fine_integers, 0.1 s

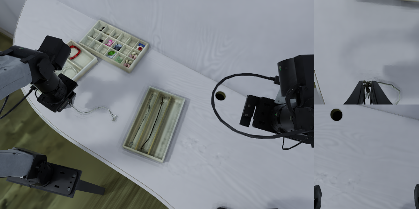R 240 -255 216, 35 -4 -94, -8 -100 1, 98. L 222 296 68, 4 0 -100, 94 -33 4, 10. Camera -5 -43 736, 39 9 -92, 23 -97 0
24049,-25512,21603,30674,-1161,5513,9782,22156,29637,6795,25376,18064,461,962

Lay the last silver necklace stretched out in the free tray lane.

24054,-25510,21593,30672,-1151,5516,9818,19507,26046,14263,27633,14062,984,0
